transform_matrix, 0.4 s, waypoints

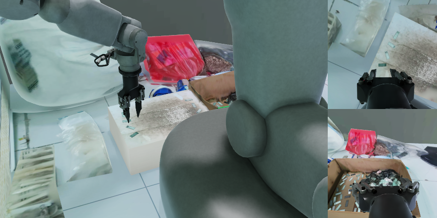R 418 -324 251, 78 23 -58, 29 -96 0, 97. L 262 320 203, 0 0 -100, 60 -80 1, 42. Camera -647 389 844, 81 -16 -56, -19 -98 0
right matrix: 0.554 0.287 0.782 0.418 0.166 -0.958 0.234 -0.324 0.816 0.000 -0.578 0.251; gripper: 0.097
left matrix: 0.803 0.595 0.004 0.262 0.595 -0.803 -0.005 0.320 0.000 0.006 -1.000 0.203; gripper: 0.042

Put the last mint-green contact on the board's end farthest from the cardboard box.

done
